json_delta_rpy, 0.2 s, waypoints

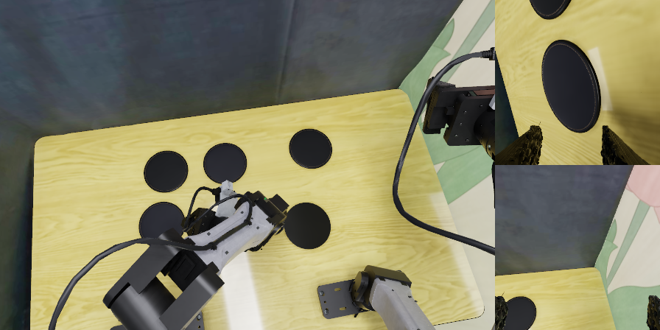R 260 -315 438, 84 -23 -48, -20 -97 12, 93. L 214 122 59, 35 68 -65, -25 -60 -76, 42. Camera 67 22 824, 33 -6 -94, -18 -98 0

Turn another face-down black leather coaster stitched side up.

{"right": {"position": {"x": 0.2, "y": -0.1, "z": -0.1}}, "left": {"position": {"x": -10.5, "y": -0.4, "z": 17.7}, "rotation": {"roll": 1.5, "pitch": 2.4, "yaw": 2.1}, "grip": 0.45}}
